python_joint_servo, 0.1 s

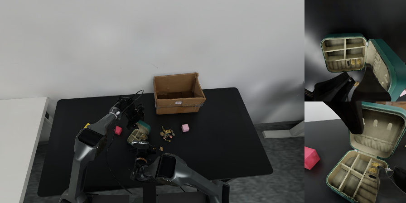R joints 71 138 -67 90 -65 -25, 310 13 56, 90 -12 -41, -14 -99 -2, 18. L joints -25 130 -101 -15 60 -74, 400 38 102, -1 -25 -97, 81 -57 14, 46. Camera -80 -5 1050, 55 -4 -83, -5 -100 1
right.servo_j([1.244, 2.417, -1.170, 1.564, -1.137, -0.434])
right.gripper.move(0.018)
left.servo_j([-0.437, 2.272, -1.769, -0.262, 1.048, -1.295])
left.gripper.move(0.046)

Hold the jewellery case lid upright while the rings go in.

right.gripper.move(0.014)
left.servo_j([-0.434, 2.285, -1.864, -0.291, 1.125, -1.339])
left.gripper.move(0.045)
